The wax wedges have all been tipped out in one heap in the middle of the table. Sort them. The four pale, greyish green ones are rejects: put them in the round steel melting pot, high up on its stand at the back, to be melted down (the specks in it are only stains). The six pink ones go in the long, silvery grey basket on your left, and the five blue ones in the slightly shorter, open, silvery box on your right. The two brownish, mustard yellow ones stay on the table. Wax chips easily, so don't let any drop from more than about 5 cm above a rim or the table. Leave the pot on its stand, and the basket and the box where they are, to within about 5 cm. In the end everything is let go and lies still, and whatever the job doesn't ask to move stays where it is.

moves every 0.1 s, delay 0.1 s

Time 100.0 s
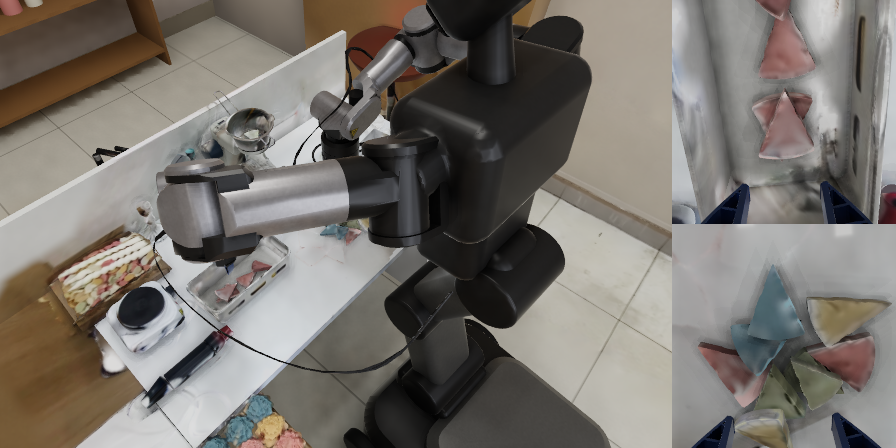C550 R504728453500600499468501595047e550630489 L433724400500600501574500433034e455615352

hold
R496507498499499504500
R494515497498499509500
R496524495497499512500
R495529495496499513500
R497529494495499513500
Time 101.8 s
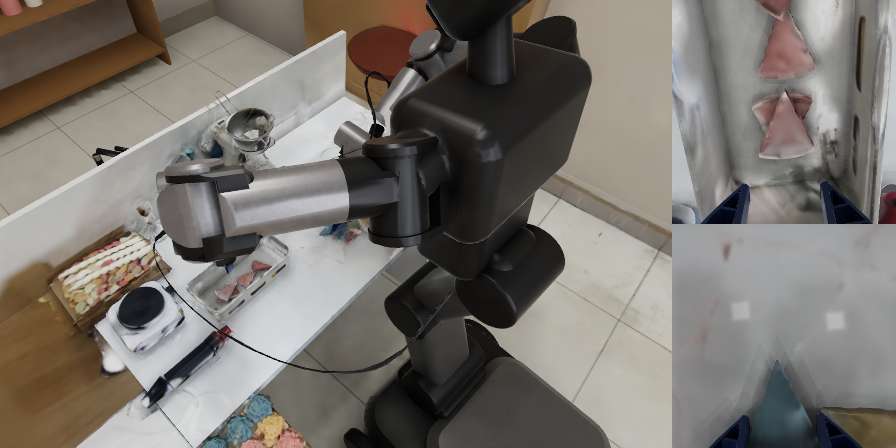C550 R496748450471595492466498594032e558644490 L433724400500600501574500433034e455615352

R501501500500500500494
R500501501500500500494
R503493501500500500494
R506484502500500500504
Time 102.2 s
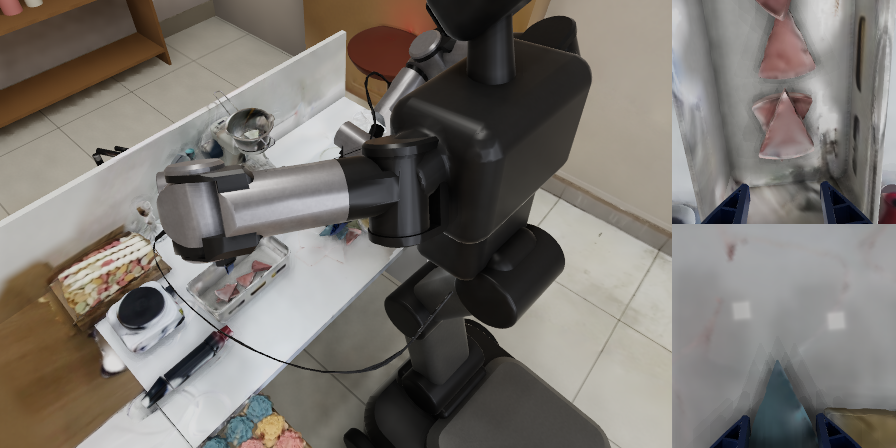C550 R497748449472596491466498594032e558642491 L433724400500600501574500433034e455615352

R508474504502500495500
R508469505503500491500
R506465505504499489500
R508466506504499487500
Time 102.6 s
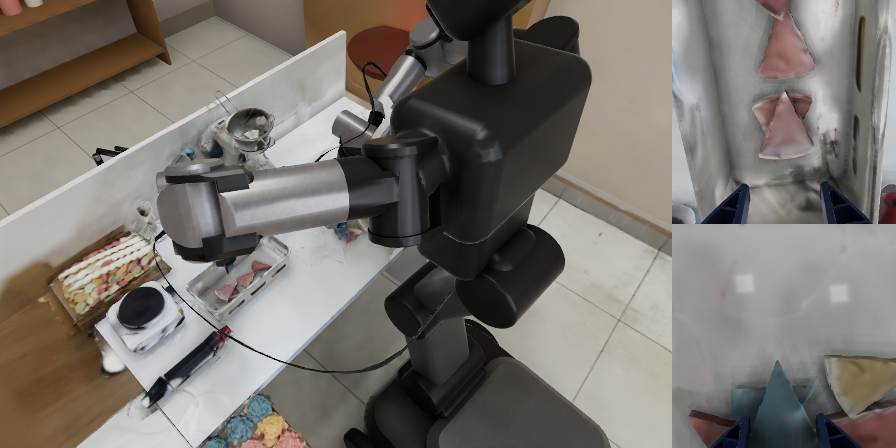C550 R503738451485599495466500594032e555636492 L433724400500600501574500433034e455615352

R506468505504500488500
R505471504504500489500
R502483502502500494500
R497493501
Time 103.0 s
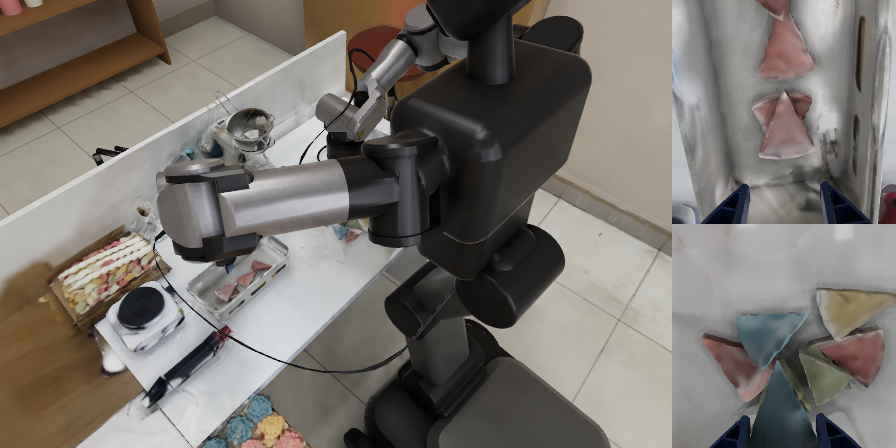C550 R506727452500600500466501594032e551629490 L433724400500600501574500433034e455615352

R498498501
R499499500
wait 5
R504499514
R510499528
R509500526
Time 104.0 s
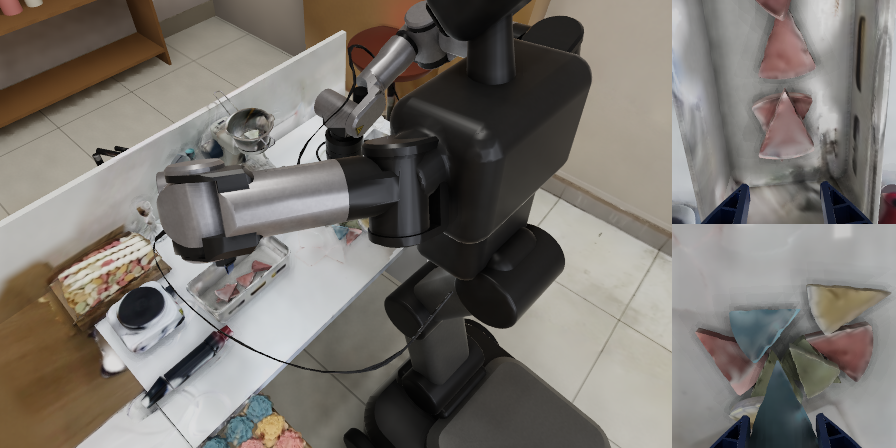C550 R507726458500600500466500594032e553627492 L433724400500600501574500433034e455615352

R511501524
R513501528
R515501535501502500500
R515501534
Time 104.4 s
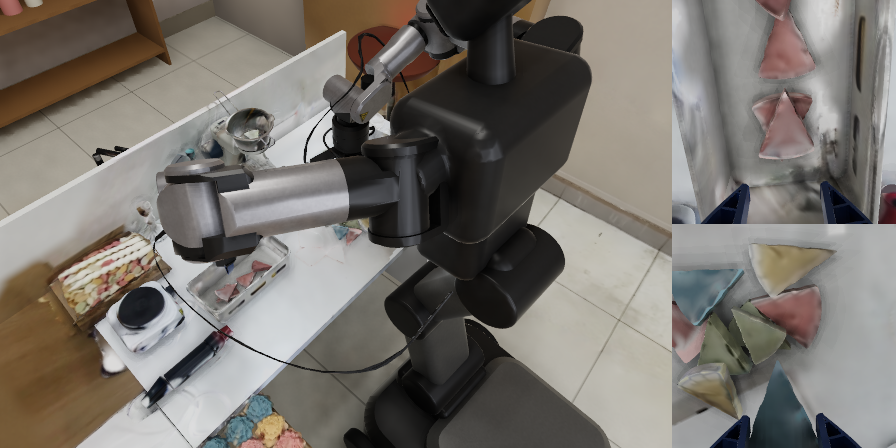C550 R512726469500600500467500594032e560625499 L433724400500600501574500433034e455615352

R514501534
R514502534
R515502534499502499500
R515501535
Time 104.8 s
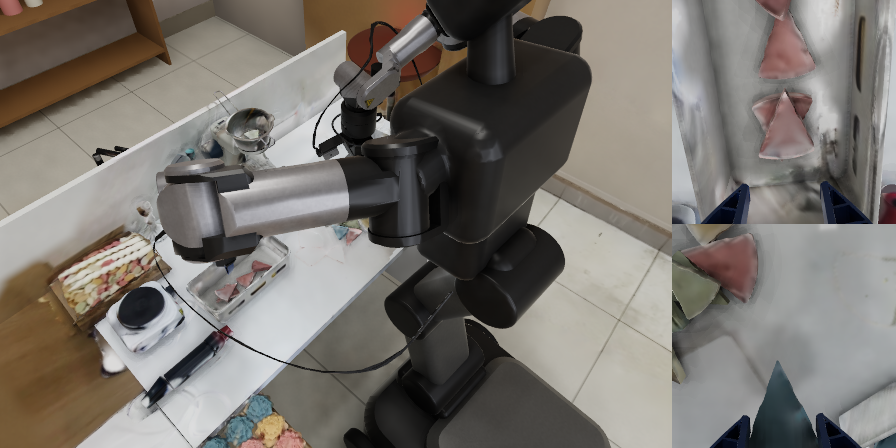C550 R517726483500600500466500594032e568624504 L433724400500600501574500433034e455615352

R514501535
R514501534
R514501534
R514501535
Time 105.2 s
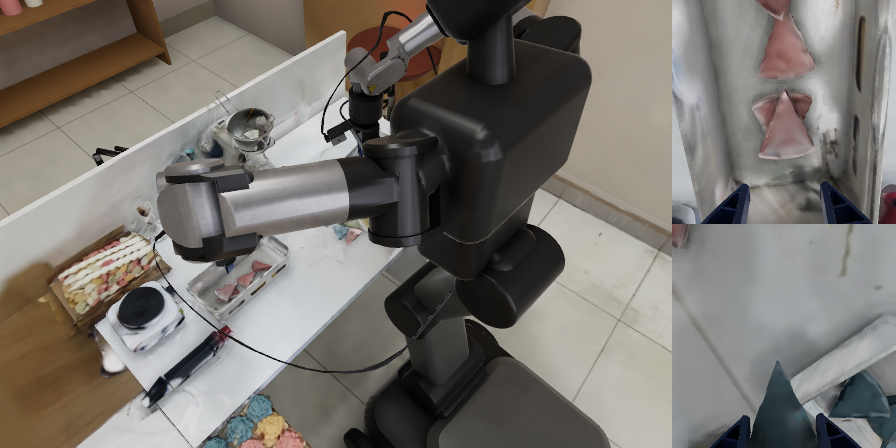C550 R522726497500600500467501594032e575622508 L433724400500600501574500433034e455615352

R513500535500502500500
R513500535
R513500534
R514501534500502500500
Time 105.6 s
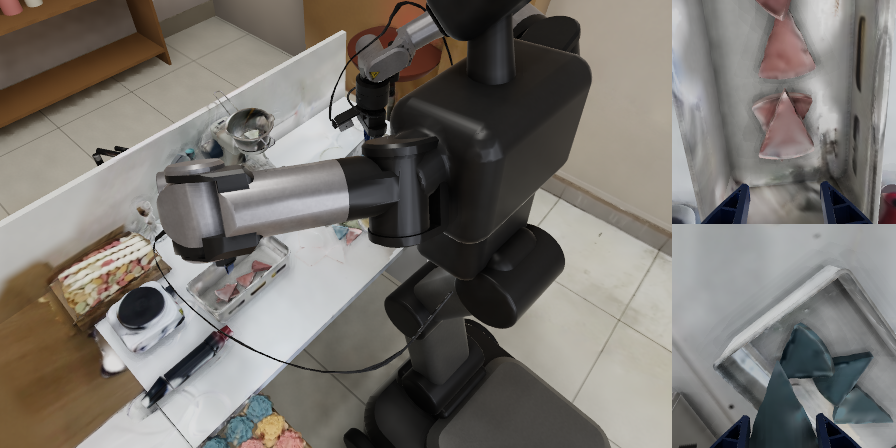C550 R527726510500600499468501595032e581622510 L433724400500600501574500433034e455615352

R513501535
R513501535
R512512531501502500500
R511522527
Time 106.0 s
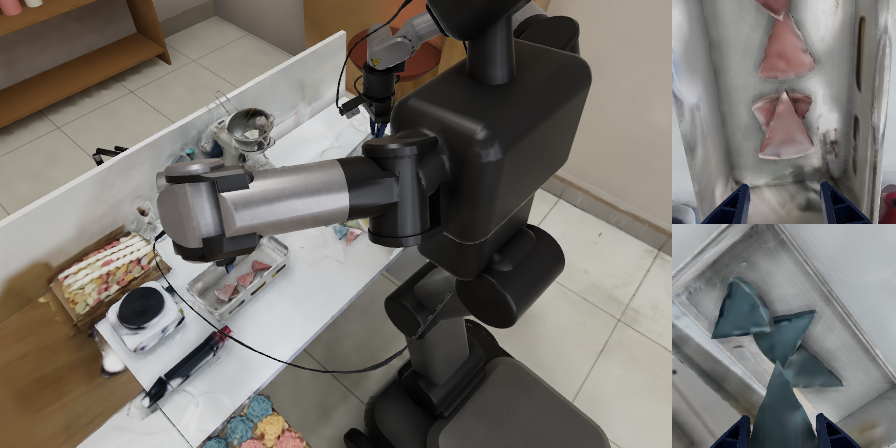C550 R531727524500600500469500595032e584623511 L433724400500600501574500433034e455615352

R510523518
R506525508
R502529502
R502520499499501500514
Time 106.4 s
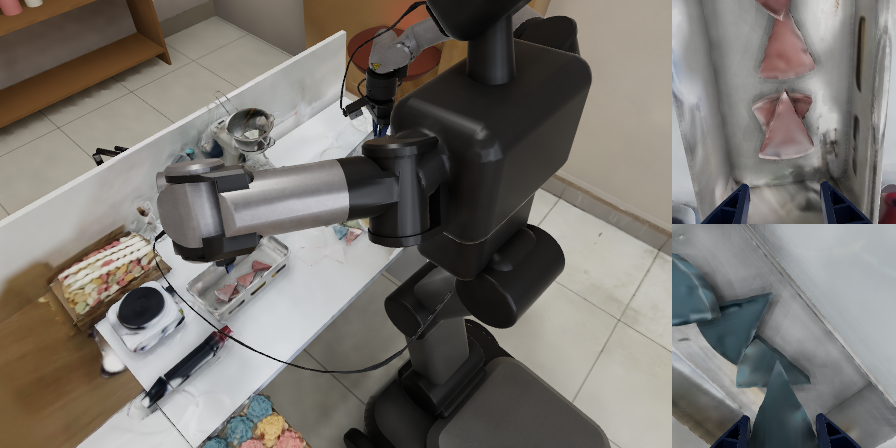C550 R533737529500600500470500595032e584628510 L433724400500600501574500433034e455615352

R503508499499501500511
R501502500500500500506
hold
hold
